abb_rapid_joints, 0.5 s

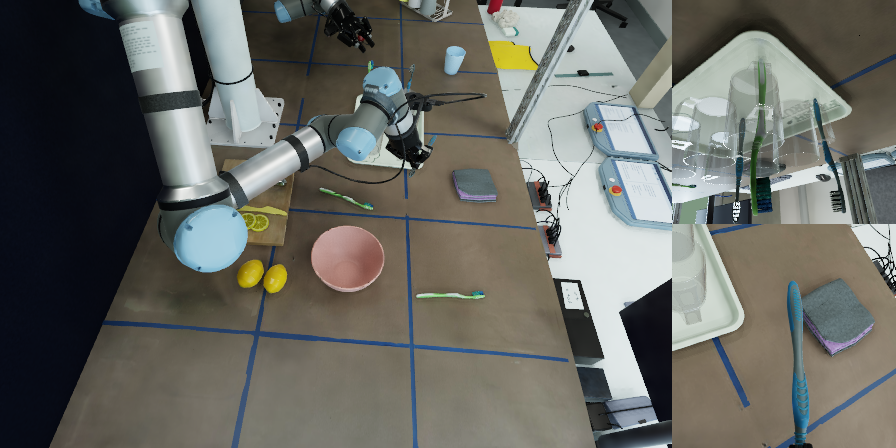R joints 53 -77 107 -66 109 -6, 580 -363 203, 40 14 -90, 83 -48 29, 6. L joints -20 -96 -107 -163 -66 153, 435 187 214, 68 -57 -47, 67 74 7, 42. Camera 403 -1121 985, -3 57 -82, 100 7 1
T_ROB_R: MoveAbsJ [53.4,-76.7,106.7,-65.6,108.9,-5.5], vmax, fine, tool0;
T_ROB_R: g_MoveTo 6.4;
T_ROB_L: MoveAbsJ [-20.1,-95.7,-107.2,-163.0,-66.5,153.4], vmax, fine, tool0;
T_ROB_L: g_MoveTo 42.3;

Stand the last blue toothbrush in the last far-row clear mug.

T_ROB_R: MoveAbsJ [53.6,-73.8,116.2,-71.0,105.7,-27.4], vmax, fine, tool0;
T_ROB_R: g_MoveTo 0.0;
T_ROB_L: g_MoveTo 42.0;
